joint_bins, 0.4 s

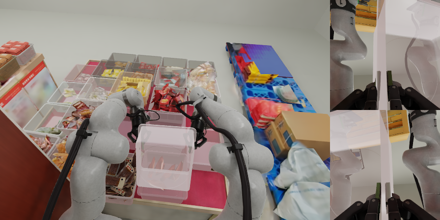R joints -1 29 8 -88 25 44 37, 374 -122 392, -95 21 -23, -25 -96 13, 12. L joints -4 27 2 -90 -25 44 -27, 372 144 384, -94 -25 -24, 28 -95 -13, 15. Camera -101 3 1191, 68 3 -73, 8 -100 3

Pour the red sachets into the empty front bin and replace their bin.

131 69 128 83 120 170 109 0 124 69 127 82 137 172 138 1
